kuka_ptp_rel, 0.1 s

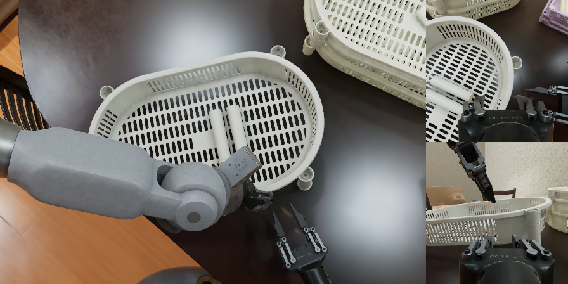R joints -54 25 -69 110 16 40 55, 294 -151 106, 89 44 -14, 44 -90 1, 36. L joints -20 -63 80 -119 -125 26 -47, 343 -99 171, 24 -41 -88, -78 -62 7, 62. Camera 171 -17 1194, 23 1 -97, 6 -100 0

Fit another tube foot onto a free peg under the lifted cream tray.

R: PTP_REL {A1 -0.48, A2 -1.55, A3 1.29, A4 2.25, A5 2.63, A6 -1.09, A7 -2.37}
R: GRIP(35.9)
L: PTP_REL {A1 -0.78, A2 2.81, A3 0.84, A4 -1.12, A5 2.89, A6 2.21, A7 3.49}
L: GRIP(62.3)
